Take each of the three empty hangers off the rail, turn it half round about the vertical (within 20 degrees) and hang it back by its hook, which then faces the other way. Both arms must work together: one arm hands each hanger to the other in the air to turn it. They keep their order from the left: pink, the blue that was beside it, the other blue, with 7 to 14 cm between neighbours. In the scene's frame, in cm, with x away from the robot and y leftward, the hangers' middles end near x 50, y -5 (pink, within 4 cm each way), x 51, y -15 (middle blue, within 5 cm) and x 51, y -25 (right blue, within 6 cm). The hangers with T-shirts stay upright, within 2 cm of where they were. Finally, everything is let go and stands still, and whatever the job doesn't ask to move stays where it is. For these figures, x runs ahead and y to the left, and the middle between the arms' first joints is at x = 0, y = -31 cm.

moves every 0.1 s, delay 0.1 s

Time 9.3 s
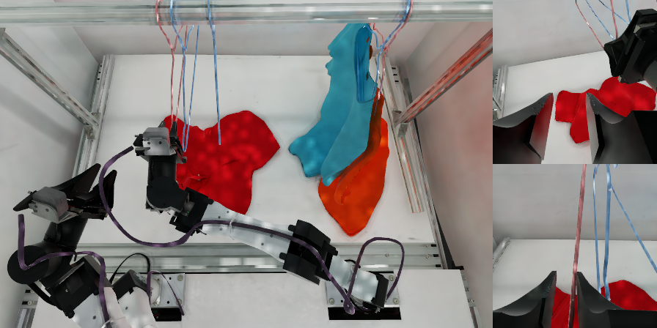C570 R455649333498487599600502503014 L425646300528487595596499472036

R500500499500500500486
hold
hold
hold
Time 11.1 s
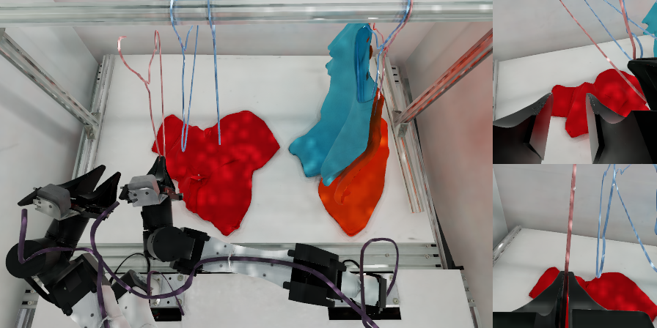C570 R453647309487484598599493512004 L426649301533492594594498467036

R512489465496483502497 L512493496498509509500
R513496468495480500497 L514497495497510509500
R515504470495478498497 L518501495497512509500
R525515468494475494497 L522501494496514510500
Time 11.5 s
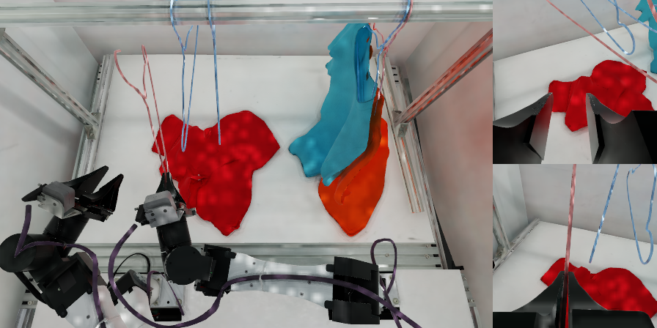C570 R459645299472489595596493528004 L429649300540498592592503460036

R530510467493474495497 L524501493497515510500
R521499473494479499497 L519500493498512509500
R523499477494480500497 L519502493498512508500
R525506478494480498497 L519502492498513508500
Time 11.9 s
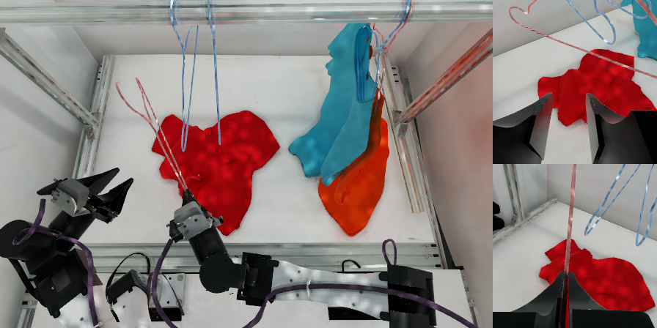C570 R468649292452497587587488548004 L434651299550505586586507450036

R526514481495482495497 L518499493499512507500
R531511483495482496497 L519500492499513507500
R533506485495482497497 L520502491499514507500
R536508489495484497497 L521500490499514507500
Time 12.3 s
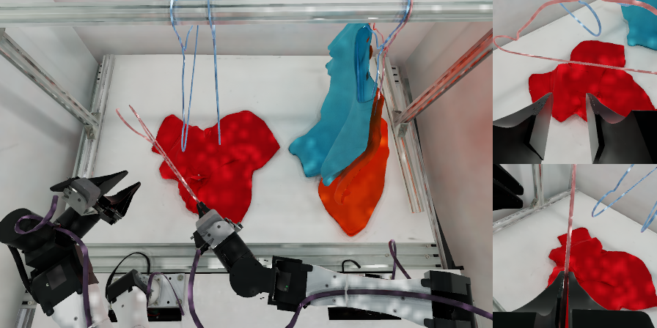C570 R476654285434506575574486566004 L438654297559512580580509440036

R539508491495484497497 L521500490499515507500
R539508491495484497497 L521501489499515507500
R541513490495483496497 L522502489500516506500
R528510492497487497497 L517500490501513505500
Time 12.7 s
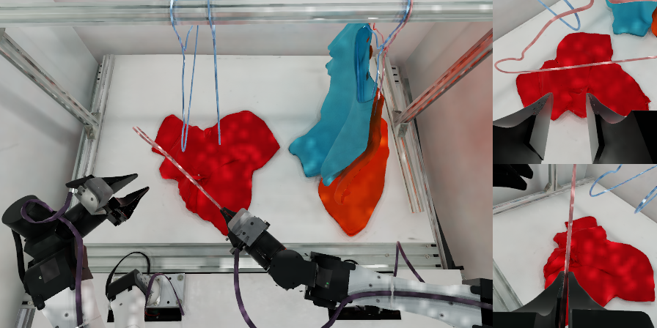C570 R488656283426511566565486575004 L442655296566518573572511432036

R528510491497487497497 L517500490501513504500
R529512491497486497497 L518498490501514504500
R539517492497485495497 L521498489501516504500
R532510494499489497497 L517497491502513503500
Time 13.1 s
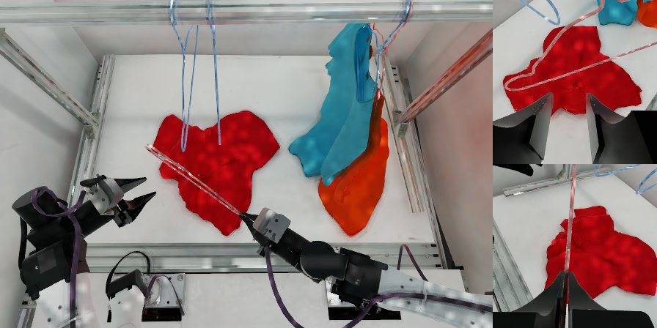C570 R498660281419517556555488583004 L446658294573523565564511424036

R530507492500488498497 L517499490502514503500
R529511490501486497497 L518499490502515503500
R537517491500485495497 L521500490502517504500
R529511494501489496497 L516496492503513503500
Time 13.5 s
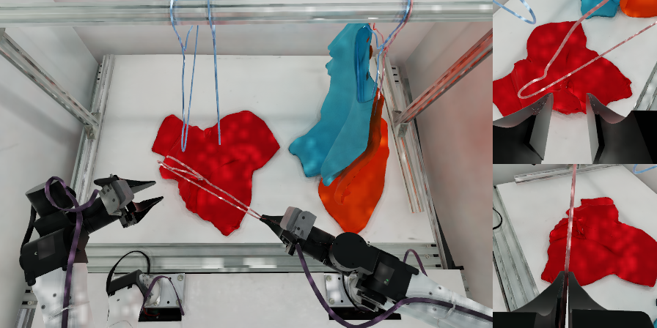C570 R509662280414520548547490588004 L450661293579527555554511417036

R527509488502487498497 L516499492502514502500
R527513485502485498497 L516500492501514503500
R529517487502485497497 L517500492502515503500
R534518488503487498497 L519502491501517503500
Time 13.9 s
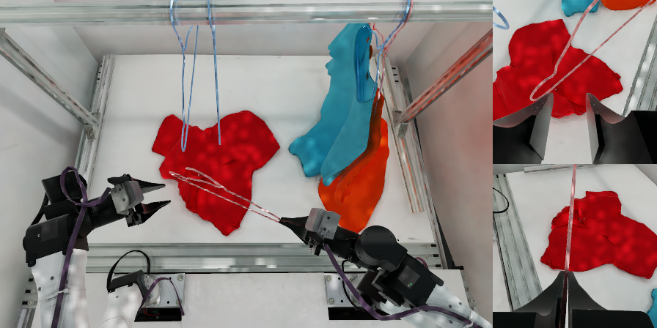C570 R522666279412521541540490591004 L455665291586531541540509409036

R528512483504485500497 L517503491501516504500
R522513483504485500497 L515502492501515503500
R517514484504485501497 L514503492501514503500
R512513485504485502497 L512502493502513503500
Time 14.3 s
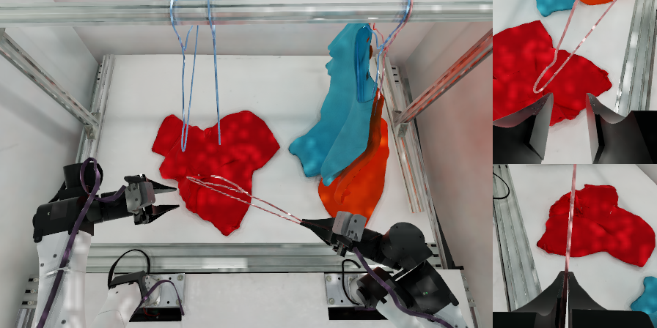C570 R531667278409519537535488593004 L459668290590534529528507404036

R511511486505486503497 L512501493502512503500
R509508488505488503497 L510499494502511502500
R505505489505489503497 L508497495502508501500
R503505490505490503497 L507496496502508501500
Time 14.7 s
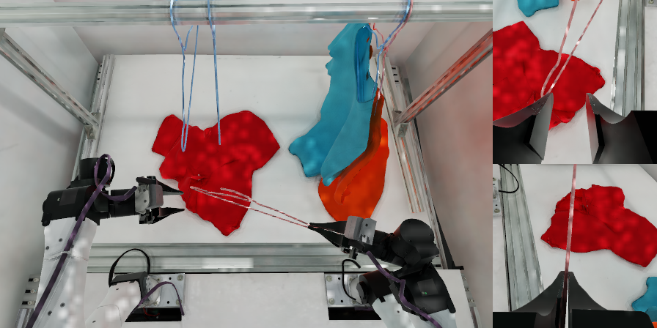C570 R536670276406516531529487595004 L462671289591536518517507402036

R503506492505491503497 L508497496502508501500
R504506494505493504497 L509497496501509501500
R505506496505494504497 L509498495501509501500
R504504496505494504497 L507497496501507501500
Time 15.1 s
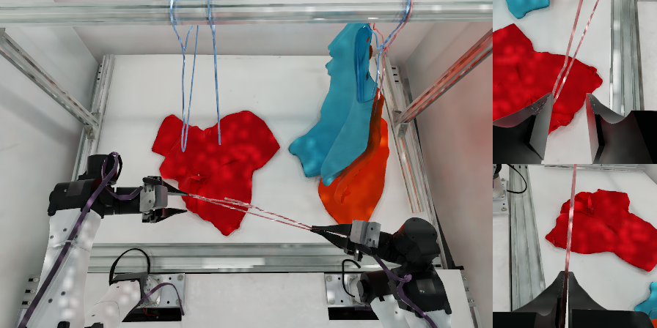C570 R538672274404513527525486596004 L464672288592537512510507401036

R502501497506494503497 L505495496502505500500
R500499497505495502497 L503493497502503500500
R498499498505496501497 L502492498
R499500499504497500497 L502492498
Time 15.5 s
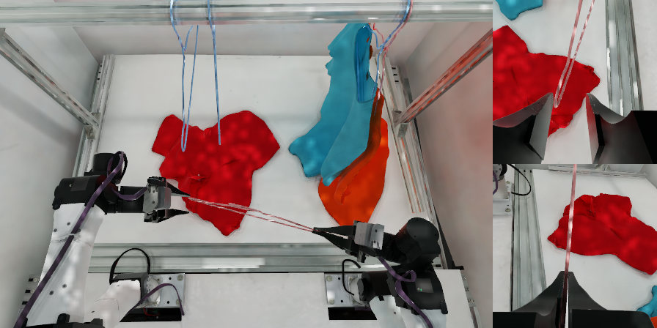C570 R539672273403509524522485596004 L465673288592538508506507400036

R499501500503498500497 L502491498
R500501500503498500497 L502492499
L502495498
L502498499
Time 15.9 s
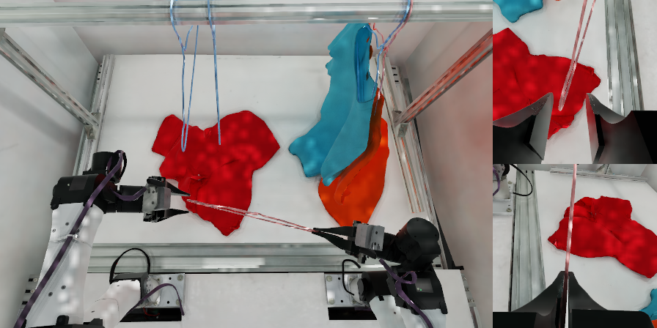C570 R538672273403509522520483596004 L465672288592538507505508400036

hold
hold
hold
hold
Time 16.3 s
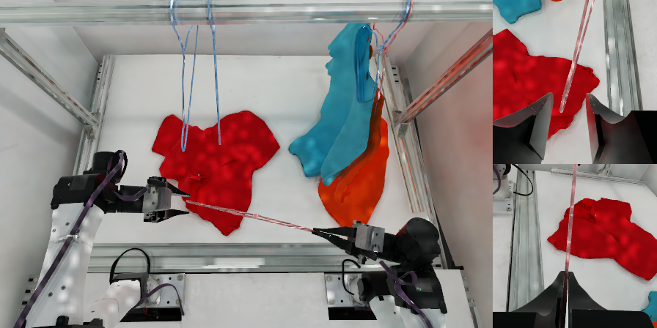C570 R538672273403508522520481596004 L465672287592538507504508400036

hold
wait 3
L505503499499503498500
L509506499500506497500
L515511500499510495500
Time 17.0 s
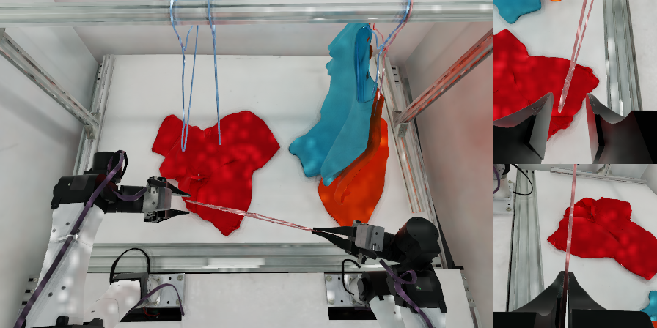C570 R538672273403508522520482596004 L466672287592538505503507400036

L518513500500512493500
L514510500500509493500
L514508500502509493500
L513507499502508493500
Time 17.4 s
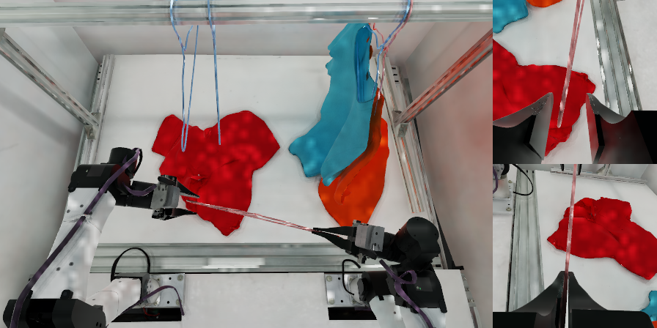C570 R538672273403508522520482596004 L470675288593536496494506400036

L514508498501509493500
L510507498500507494500
L508505498500505494500
L508503497500505495500
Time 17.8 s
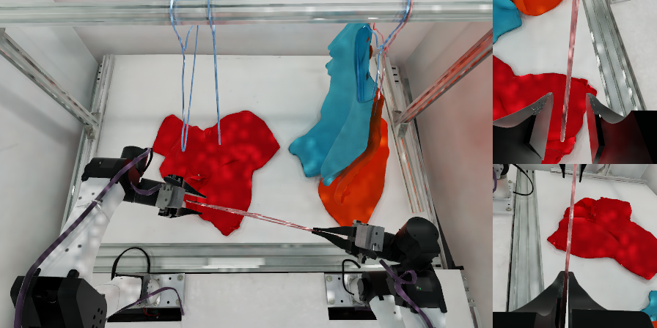C570 R538672273403508522520482596004 L473678288594532489486507401036

L509503497499505495500
L510504497499506495500
L509503498499505495500
L506500498500504495500
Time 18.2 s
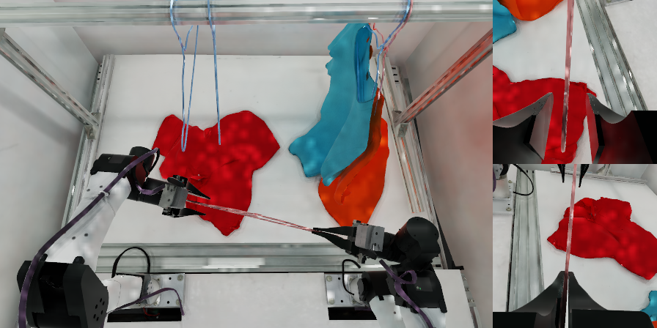C570 R538672273403508522520482596004 L475681288594529483480506402036

L504497499500502496500
L502495499500501497500
L502495500
L502495500
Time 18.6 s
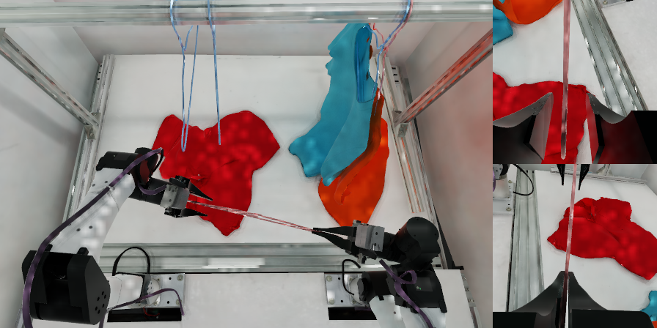C570 R538672273403508522520482596004 L476681287594528482479507403036

L502496499
L501496499
L501498499
hold
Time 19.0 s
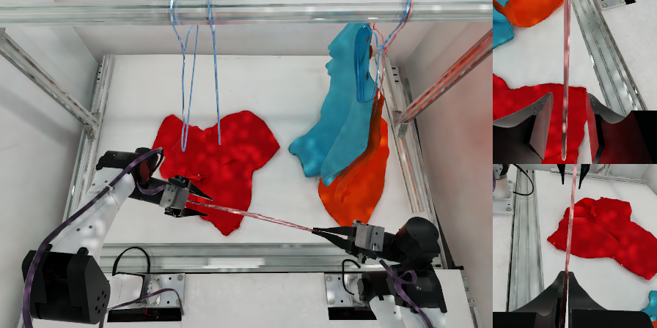C570 R538672273403508522520482596004 L476680287595527481479507403036

hold
hold
hold
L500500500500500500464
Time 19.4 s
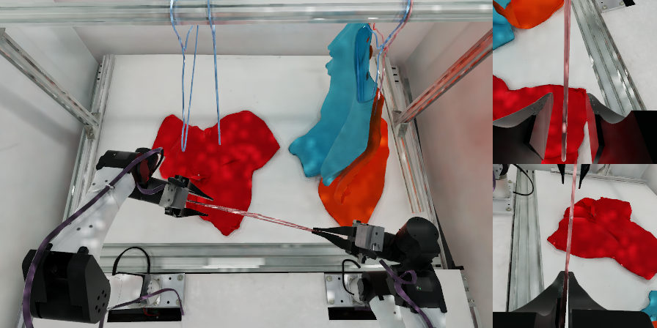C570 R538672273403508522520482596004 L476680287595526481479507403036

L500500500500500500463
L500500500500500500476
hold
hold
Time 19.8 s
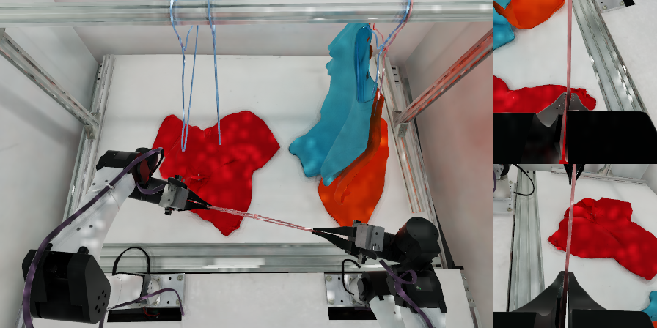C570 R538672273403508521520482596004 L476680287595526481479507403004

hold
R500500501500501500538
R500500501500501500538
R500500500500501500533
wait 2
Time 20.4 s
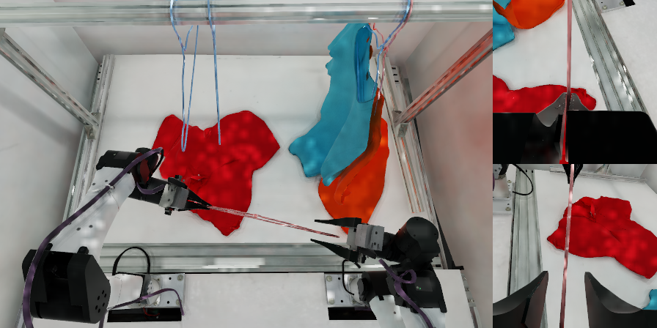C570 R538673273403509522521482596041 L476680287595526481479507403004

hold
hold
R503496500501501499500 L498501500500499500497
R506493501500504497500 L497501500500498501497
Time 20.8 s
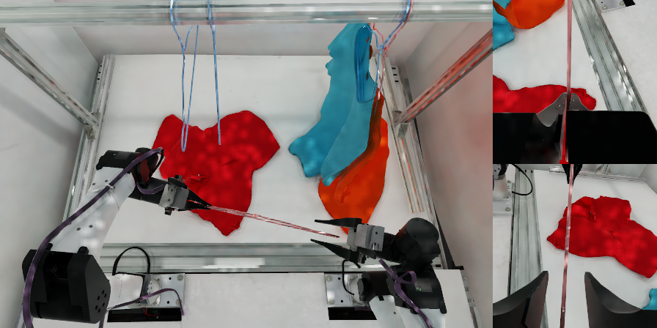C570 R539673273403509523521483596041 L476680287595526481479507403004

R512488502499507495500 L495501500501497501497
R516480502500509494500 L493501500501495502497
R519476503500511493500 L491502500502494503497
R520480501498511493500 L490502499502494503497
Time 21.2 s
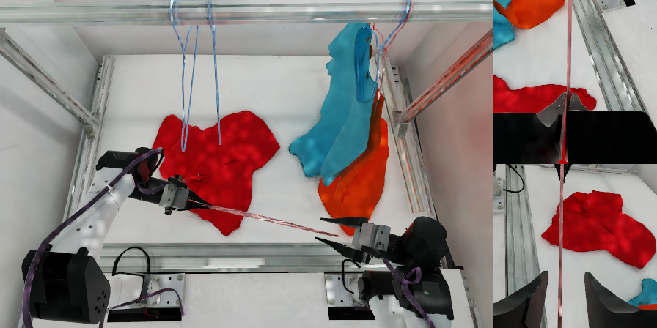C570 R542669275405512530528482594041 L476680287595526482479508402004

R518482499496511493500 L483505499502490504497
R517481498495512493500 L477509499501487504497
R509481498495511495500 L466514496500481505497
R503481499495511496500 L459516495500476505497
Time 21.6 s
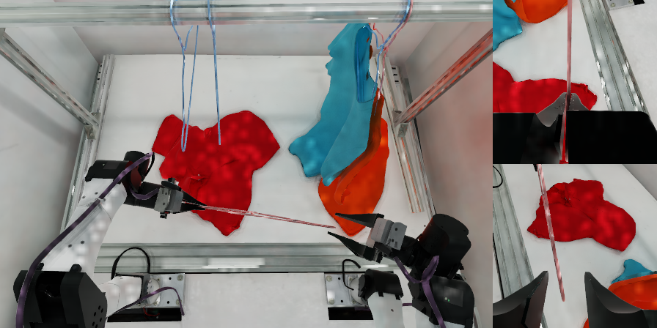C570 R548663277411519543540482590041 L472679287596527491488509401004

R498481503496511498500 L455518494499473506497
R495477508497512500500 L456519493498473506497
R494472517499514501500 L458519493497473506497
R493470524500516502500 L460520492496474506497
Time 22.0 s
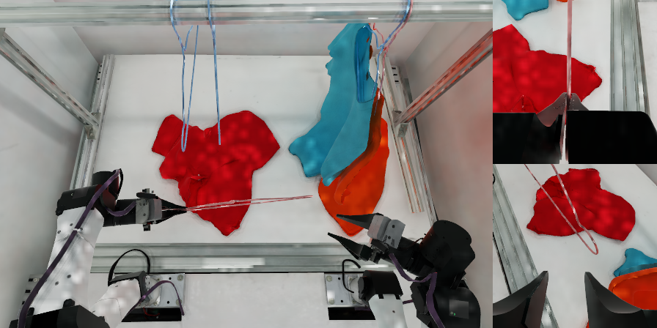C570 R546662277416525548546488588041 L459682285593529521520509402004

R491469530502518502500 L462519491496474506497
R490469536502520503500 L464516490495474506497
R487470541502522504487 L466514489494474505497
R485469543503523505487 L468511488493473504497
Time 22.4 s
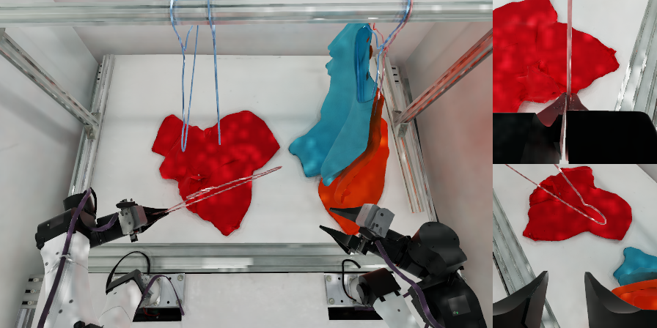C570 R542660281420528553553491585039 L449684285584531544543511410004

R481467543505524506489 L469508489492473503497
R478464543506525507500 L470505490491473502497
R474461543507526508500 L472500493489474501497
R471460543508526509500 L472497496488474499497
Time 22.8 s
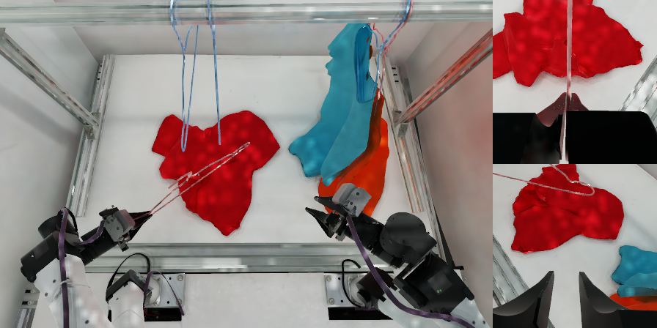C570 R533660291430532564566493575028 L438683283566534567568511428004

R479460535509522509500 L479498497489480499497
R479460532509522510500 L478493504491481501497
R477459529509521510500 L477490510491481502497
R470457527509521511500 L477486517491480503497
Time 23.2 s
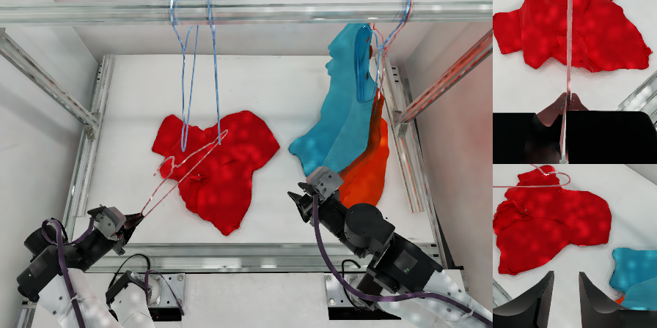C570 R526660298441533574576492564028 L435681282556538574579504438004

R466458526509520511500 L477483522491479502497
R466462525508522511500 L481480529492478501497
R465466524508522510500 L480478536492475501497
R465462521509522512500 L483476544494473501497
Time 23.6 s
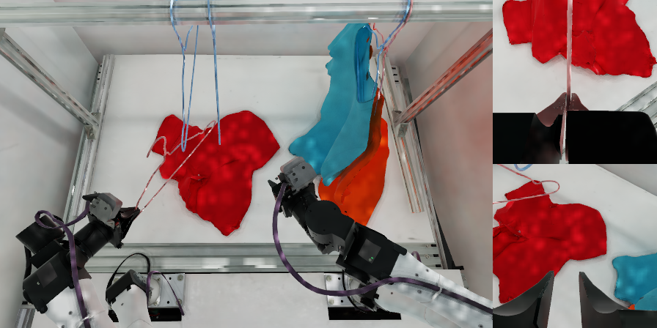C570 R513658304454530584586491550028 L435676287547545575585497448004

R464462520509522512500 L485472551497470502497
R470466517508520511500 L483473551500470502497
R473468515507519510500 L484473554503469501497
R476471513507518510500 L484472557505468501497
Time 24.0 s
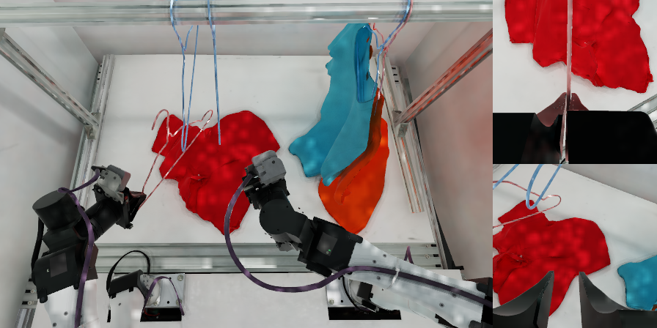C570 R502655309467525591593492536028 L438673297539553575591491460004

R475472511506517509500 L488470560508468501497
R481476508506514508500 L488469551510473502497
R483478506505512507500 L487468553513473501497
R486480505505512506500 L488467554514474501497
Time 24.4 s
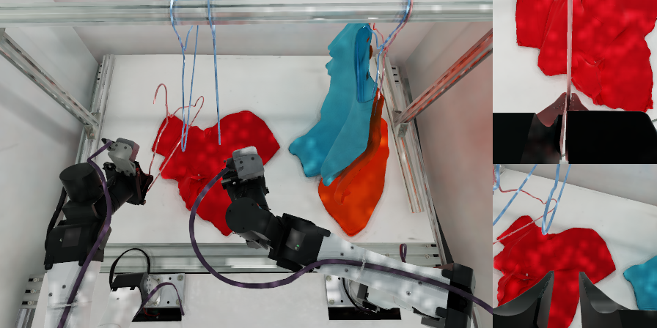C570 R495653311477521595597494525028 L441673308526558577596489475004

R482478506505512506500 L493464561516475501497
R484481504504510505500 L495466553516479501497
R488485503503509504500 L492466554517479500497
R491487502503509503500 L491464556518479500497
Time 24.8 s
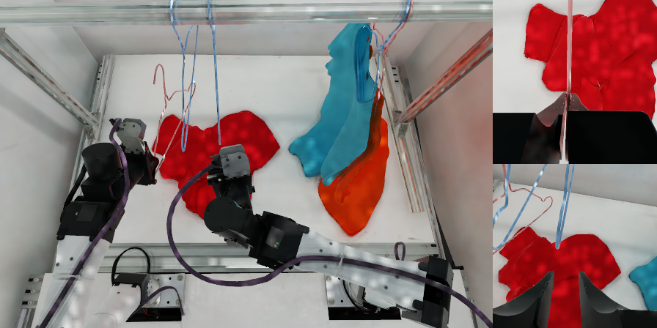C570 R489650313483517597598497518028 L443672318518559579598490485004

R490486502503509502500 L495462563519480499497
R491487500503507502500 L495465554519483499497
R495489499502506501500 L492466553520485499497
R499490499502505501500 L488465555521486499497
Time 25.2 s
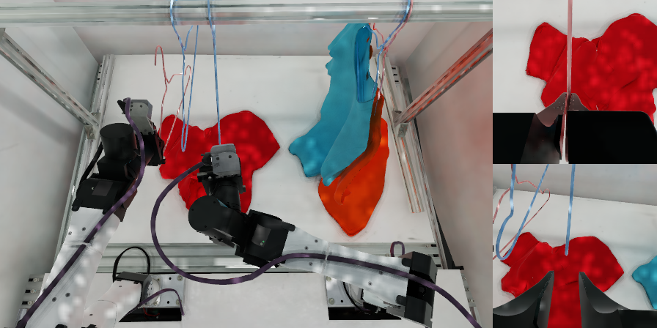C570 R486650314488516598599498512028 L446671330511557582599490493004

R499488499502504501500 L489463561521487499497
R499488499502503501500 L489458564522489500497
R499489499502502501500 L488453562522490500497
R499489499 L487448554522491500497
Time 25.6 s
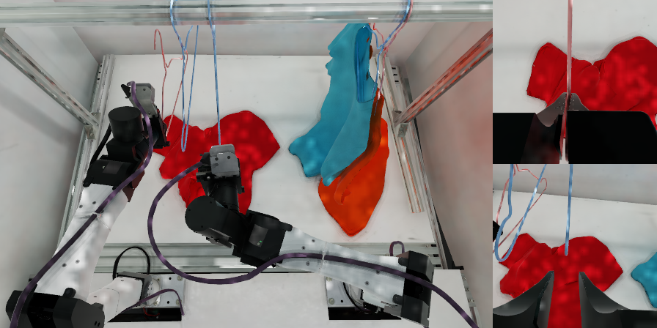C570 R486650314490516598599499510028 L446671343508553585599490497004

R499489499 L487436541521491500497
R499489499 L487429528519492500497
R499490499 L486428519517492500497
R499493499 L485429514515492500497
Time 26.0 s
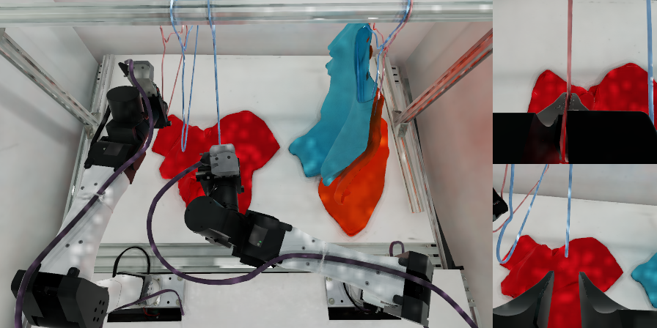C570 R486648314491515599600500509028 L448660353508544589599489496004

R500498499 L484436510511492501497
L484445508509491501497
L483445502508491501497
L483446495507491501497
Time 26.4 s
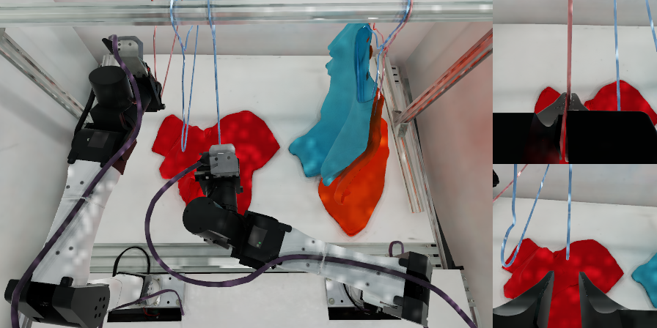C570 R486647313492513599600501508028 L448644355509538592599489495004

L484454494506492501497
L484462483506492501497
L485473473504492501497
L485482464502492501497
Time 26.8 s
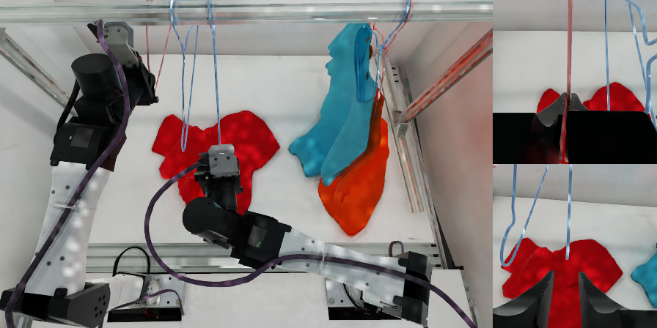C570 R486647313492514599600500508028 L448635351509538592599489495004

L484481458503491501497
L485489459501491501497
L487500465499491501497
L487503480499491501497
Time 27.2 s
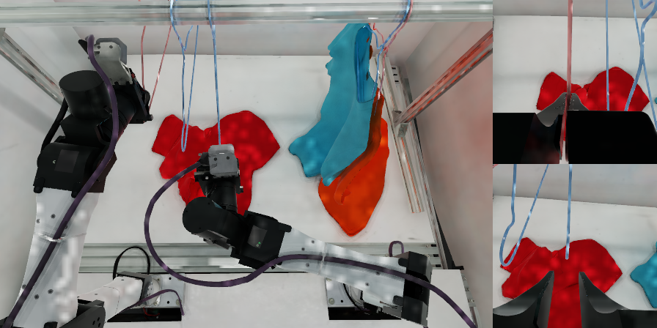C570 R486647313492514599600499508028 L447634337508543590599490496004

L487509485498491501497
L487507488500491501497
L487504489501492500497
L487501490503492500497
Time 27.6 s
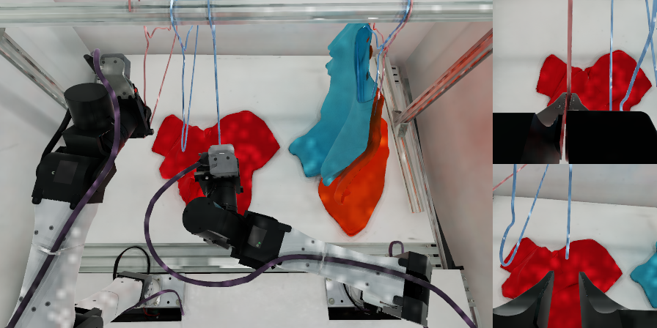C570 R486647313492514599600499508028 L446639332507550587599490497004

L488504493503492501497
L488504497504492501497
L489502500504492501497
L489500502505492501497
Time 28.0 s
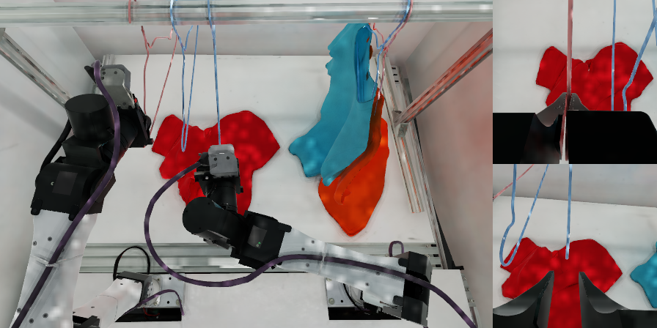C570 R486647313492514599600499508028 L446642329507552585599490498004

L489501503505492501497
L489504502504492501497
L488505500503492501497
L488504499503492501497
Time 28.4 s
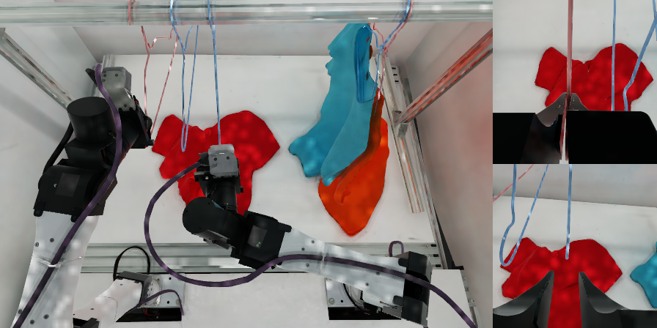C570 R486647313492514599600499508028 L446642329507550586599490498004

L488504498502492501497
L488503497502492501497
L488503497501492502497
L488502497501492502497
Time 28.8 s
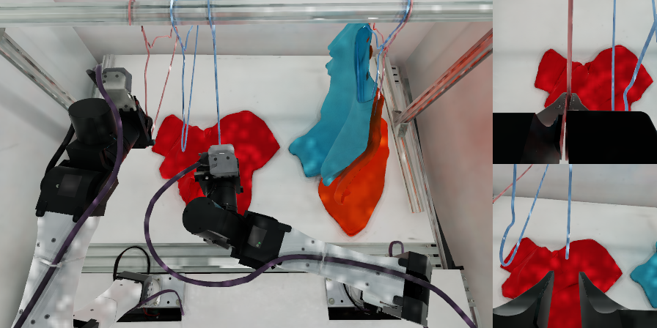C570 R486647313492514599600499508028 L446643330507549587599489498004

L487502497501492502497
L488502497501492501497
L488502497500493501497
L490503497499494501497
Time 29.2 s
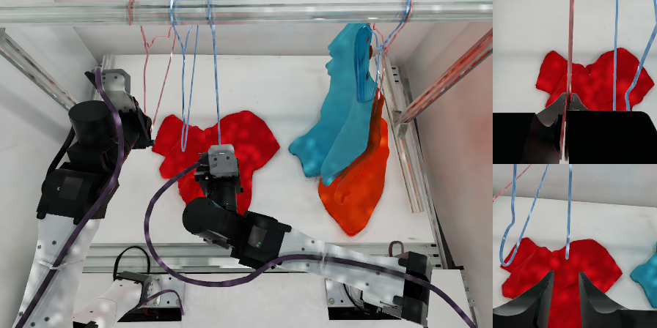C570 R486647313492514599600499508028 L445642330505547588599490500004

L493504498498496501497
L496505499498498501497
L498505500
L499505500
